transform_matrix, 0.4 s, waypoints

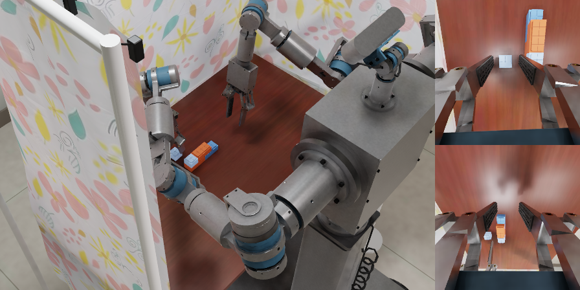R 479 -113 103, 0 14 -99, -100 -2 0, 45. L 569 73 58, 1 -26 -96, -100 -5 0, 51. Camera -325 840 1463, 43 -47 -77, -73 -68 0
right matrix: 0.023 -1.000 -0.004 0.479 -0.990 -0.023 0.138 -0.113 -0.138 0.001 -0.990 0.103; gripper: 0.045
left matrix: 0.045 -0.999 0.012 0.569 -0.964 -0.047 -0.263 0.073 0.263 0.000 -0.965 0.058; gripper: 0.051

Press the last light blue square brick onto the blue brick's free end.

right matrix: 0.018 -1.000 -0.011 0.482 -0.990 -0.019 0.138 -0.117 -0.138 0.008 -0.990 0.103; gripper: 0.047
left matrix: 0.040 -0.999 0.018 0.571 -0.963 -0.043 -0.265 0.074 0.266 -0.007 -0.964 0.049; gripper: 0.052
